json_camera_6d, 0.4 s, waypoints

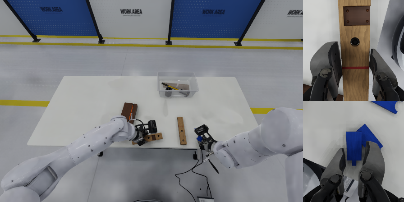R 305 247 789, -18 8 98, 90 -39 20, 27. L -35 223 766, 47 41 78, 20 82 -54, 38. Camera 808, -1 -56 -83
{"right": {"position": [0.305, 0.247, 0.789], "rotation": [-0.394, -0.919, 0.002, 0.900, -0.386, 0.202], "gripper": 0.027}, "left": {"position": [-0.035, 0.223, 0.766], "rotation": [0.863, -0.408, -0.300, 0.196, 0.816, -0.544], "gripper": 0.038}}

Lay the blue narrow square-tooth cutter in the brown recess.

{"right": {"position": [0.304, 0.250, 0.790], "rotation": [-0.394, -0.919, 0.006, 0.901, -0.384, 0.203], "gripper": 0.027}, "left": {"position": [-0.035, 0.229, 0.776], "rotation": [0.862, -0.407, -0.300, 0.195, 0.815, -0.546], "gripper": 0.000}}
